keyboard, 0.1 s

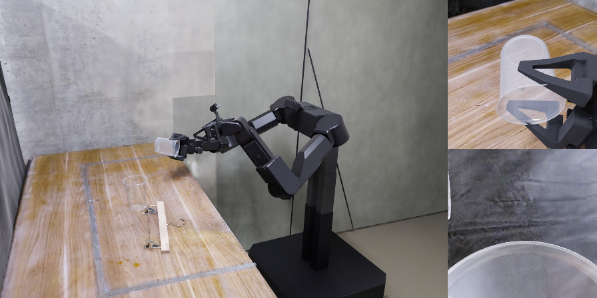R -230 614 1696, -44 -24 -87, 15 -97 20, 70. L -98 530 1660, -92 26 29, 30 1 95, 99. Base. Camera 790, 0 34 94, 100 0 0

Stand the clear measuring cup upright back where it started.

R> d1 s1 k5 q3 l10 x41
